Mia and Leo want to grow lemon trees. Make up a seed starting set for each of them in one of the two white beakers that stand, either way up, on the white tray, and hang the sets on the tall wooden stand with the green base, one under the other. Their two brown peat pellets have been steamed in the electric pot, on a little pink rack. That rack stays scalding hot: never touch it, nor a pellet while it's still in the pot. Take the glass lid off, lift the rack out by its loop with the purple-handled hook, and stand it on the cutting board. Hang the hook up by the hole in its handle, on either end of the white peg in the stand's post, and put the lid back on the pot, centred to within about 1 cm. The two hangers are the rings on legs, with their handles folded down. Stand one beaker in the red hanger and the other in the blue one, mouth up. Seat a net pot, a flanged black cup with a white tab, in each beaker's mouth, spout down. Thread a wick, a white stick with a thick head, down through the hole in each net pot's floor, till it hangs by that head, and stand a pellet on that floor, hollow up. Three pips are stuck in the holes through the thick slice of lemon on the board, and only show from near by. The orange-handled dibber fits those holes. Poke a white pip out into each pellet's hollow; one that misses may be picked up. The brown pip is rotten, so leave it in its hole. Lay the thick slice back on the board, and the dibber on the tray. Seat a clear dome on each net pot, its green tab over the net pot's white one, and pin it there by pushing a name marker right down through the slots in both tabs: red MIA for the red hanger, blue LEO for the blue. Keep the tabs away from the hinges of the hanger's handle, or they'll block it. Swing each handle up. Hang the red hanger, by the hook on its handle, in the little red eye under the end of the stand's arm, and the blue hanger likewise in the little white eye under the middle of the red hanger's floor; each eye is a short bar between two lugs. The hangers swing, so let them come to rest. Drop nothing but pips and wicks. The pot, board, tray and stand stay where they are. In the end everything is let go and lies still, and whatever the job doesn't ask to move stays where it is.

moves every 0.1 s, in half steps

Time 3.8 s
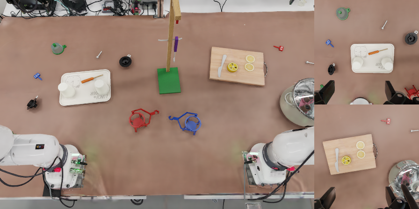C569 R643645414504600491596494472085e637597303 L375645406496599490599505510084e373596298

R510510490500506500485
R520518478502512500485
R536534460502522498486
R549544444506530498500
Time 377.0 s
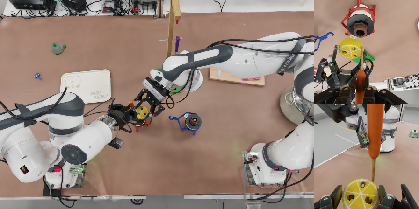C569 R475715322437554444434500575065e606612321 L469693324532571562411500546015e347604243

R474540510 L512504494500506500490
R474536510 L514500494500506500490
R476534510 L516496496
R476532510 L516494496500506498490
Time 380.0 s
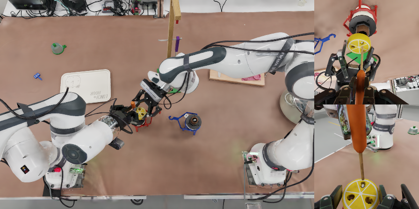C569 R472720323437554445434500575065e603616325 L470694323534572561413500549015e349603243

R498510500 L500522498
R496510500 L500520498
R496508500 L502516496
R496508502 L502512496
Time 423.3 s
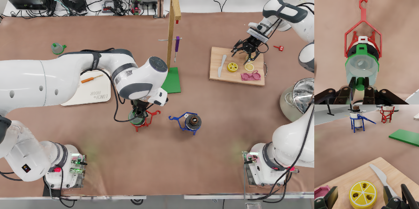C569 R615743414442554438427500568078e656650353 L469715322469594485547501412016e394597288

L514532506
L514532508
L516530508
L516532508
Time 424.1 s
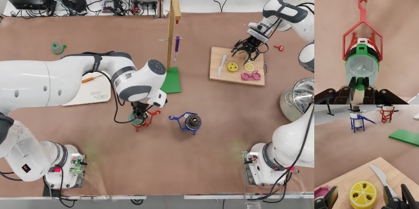C569 R615743414442554438427500568078e656650353 L468719322470594485548501412016e395597289

L516520508
L516518508
L514516508
L510510506
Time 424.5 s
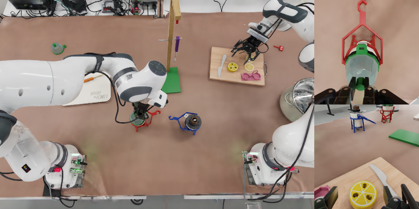C569 R615743414442554438427500568078e656650353 L470721323471594485547501412016e396597290

L508504504
L506502502
L504502502
L504502502
L504502502
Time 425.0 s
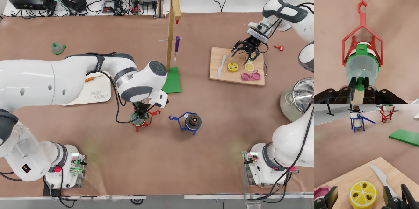C569 R615743414442554438427500568078e656650353 L470721323471594485547501412016e396598290

hold
hold
hold
hold
hold
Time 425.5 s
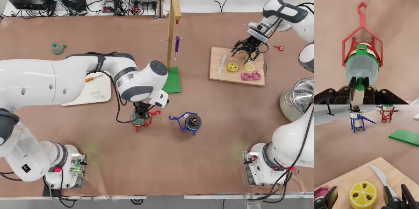C569 R615743414442554438427500568078e656650353 L471721323471594485547501412016e396598291

R506500502496506496478 L498502498498500502519
R512500504494512492478 L498502498498500502519
R524498510488522484479 L502490500500500502519
R530498514482530478493 L504478502500500500512
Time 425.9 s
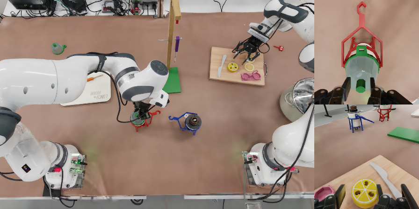C569 R618743414442554439431506572056e657650352 L471722323470594485546500411034e397598291

R538496516480536472500 L508458504
R540494518478540470500 L510444506
R542494518478542470500 L510436506
R544492518476544470500 L508436504
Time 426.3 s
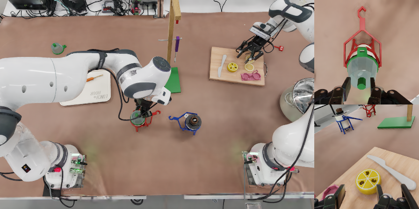C569 R623744417439556444447524581056e658650352 L473718325470594485546500411034e397598292

R544490516476546470500 L490446512502500500505
R546490516476546470500 L472458520502502500505
R544490514476544472500 L446462535502506498505
R542490510476544474500 L426462549504508496500
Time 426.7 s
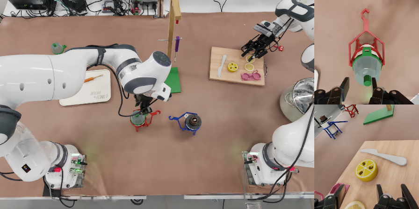C569 R630744420436558450470541586056e659649351 L472715329470594485544499410039e397598292

R530490506482534480500 L428460539504506496500
R526490504484532484500 L418460539506504496500
R524490502484530484500 L412462539506506496500
R526492502484532484500 L404464543506508494500
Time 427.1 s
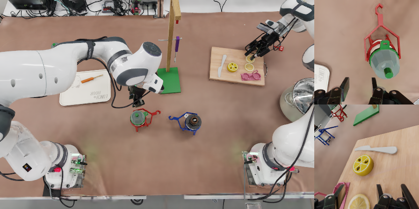C569 R634744422434559454486551585056e661648351 L464713337471595485541499409039e393597291

R522492500488524486500 L422468529506506494500
R522492498488526488500 L422472533508506494500
R522490500486528486500 L422474537508506492500
R526490500484532486500 L416476545508508492500
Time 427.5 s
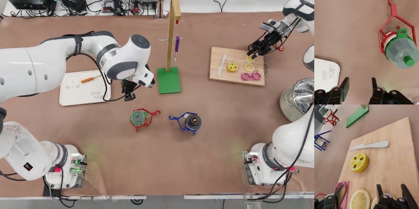C569 R637744424433560457498557582056e661648350 L454712345471595487537498407039e389596289

R522490498486526488500 L428478533508506492500
R522490496486526488500 L426478535508506492500
R524492498486528488500 L424478535508508492500
R526492500484532488500 L416478543508508492500
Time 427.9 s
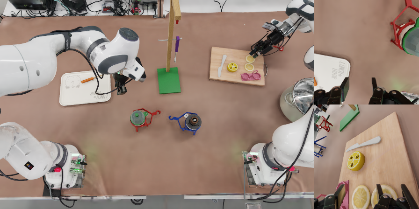C569 R640744425432561460511562577056e662648350 L445711353472595488533498406039e386595288

R522490498488526490500 L430478531508506492500
R522490496486526490500 L428480533508506492500
R524490498484528488500 L426480535508508492500
R526492500482532488500 L418480541508508490500
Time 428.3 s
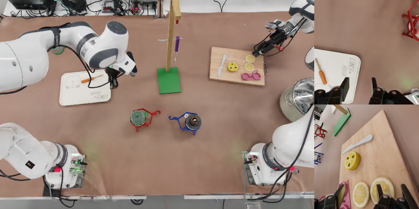C569 R643744426431562463522567571056e663647350 L436711361474596490530498404039e383594288

R522492498486526490500 L432480527508506492500
R524492498486528490500 L430480529508506492500
R524490500486530490500 L430480531508506492500
R528490502484532490500 L422482539508508490500
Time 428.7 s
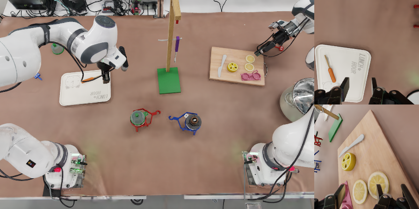C569 R647744428430563467533571562056e664647349 L427711369475597492526498403039e381594288

R522490498486526492500 L436482527508506492500
R524490498486528492500 L432482529508506492500
R524492500484530490500 L432482531508508492500
R528492502482532490500 L426482537508508490500
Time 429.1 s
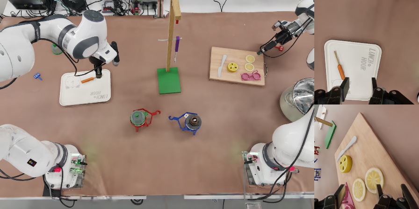C569 R650744429429563470543573552056e664647349 L418712376477597493522498402039e379594289

R522490498486526492500 L438482525506506492500
R524490500486528492500 L436484527506506492500
R526490502484530492500 L436486531506506492500
R530492502482534492500 L430488541508508492500
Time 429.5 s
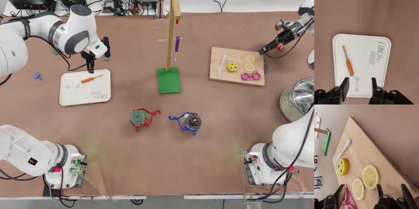C569 R653744430428564473551575541056e665647349 L408711383480598495518498402039e377594289

R524492500486528494500 L444488531506506494500
R526492500486528494500 L442492533506506494500
R526492502484530492500 L442494539506506494500
R530492504482532492500 L436498551506508492500
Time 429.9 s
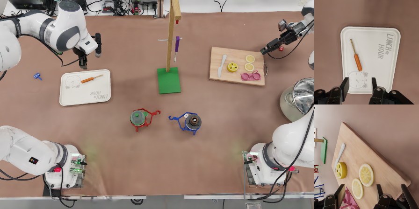C569 R656744431427564477558576529056e666647348 L399712390482598497514499401039e376594291

R524492502486526494500 L448496542504506494500
R526490502486528494500 L446496547504506494500
R528490504484530494500 L446496551504506494500
R532492506482534494500 L439496561504506492500
